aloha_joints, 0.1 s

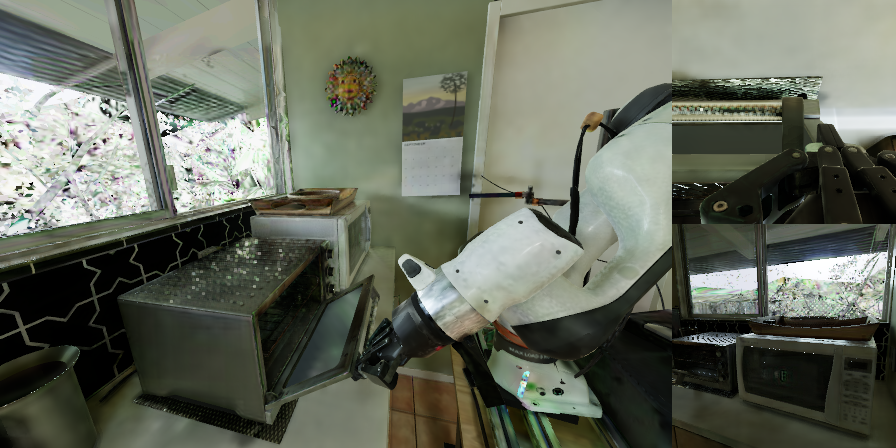R joints -2 -40 60 -159 -4 167 59, 337 358 153, 68 9 -73, -11 99 3, 0. Camera 241 661 477, 36 -90 -23, -93 -36 -4
[-0.027, -0.701, 1.055, -2.779, -0.073, 2.920, 1.035, 0.00]

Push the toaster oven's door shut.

[-0.079, -0.625, 0.959, -2.614, -0.113, 2.813, 0.897, 0.00]
